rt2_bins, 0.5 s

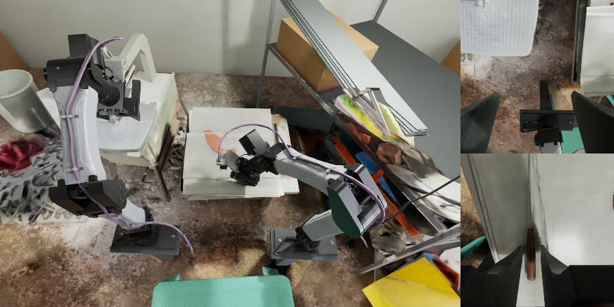R 198 -52 56, 6 50 -87, 99 -11 1, 22. L 277 318 311, 48 1 -88, 2 -100 -1, 87. Camera -173 2 879, 51 0 -86, 3 -100 2

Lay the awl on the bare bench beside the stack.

0 127 128 128 128 128 128 200 128 128 128 128 128 128 0
